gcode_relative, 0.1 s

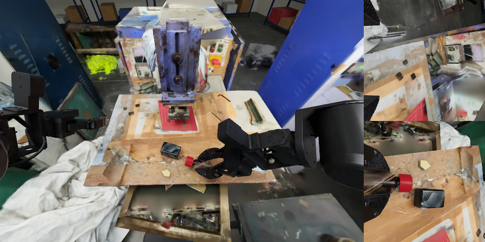R 321 -35 39, 15 64 -76, 97 -23 0, 35. L 478 350 116, 78 -18 -60, -23 -97 -2, 105. Camera 151 30 482, 63 0 -78, 0 -100 0

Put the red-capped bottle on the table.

T1 G91 G1 X0.0 Y0.2 Z0.5 A0.0 B0.0 C0.0 S56.0
